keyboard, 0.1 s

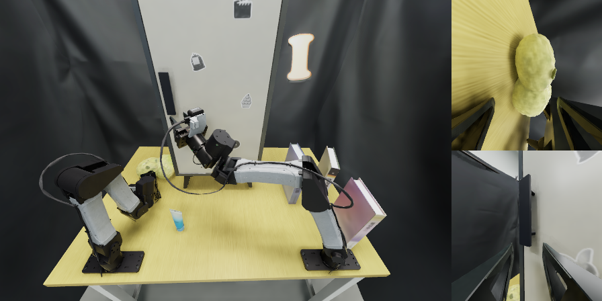R -155 266 516, -60 -45 67, 75 -1 67, 47. L -372 668 598, -25 32 92, -8 -95 31, 98. Camera 723, 0 61 79, 100 0 0

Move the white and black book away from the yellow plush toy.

R> x1 L> x1
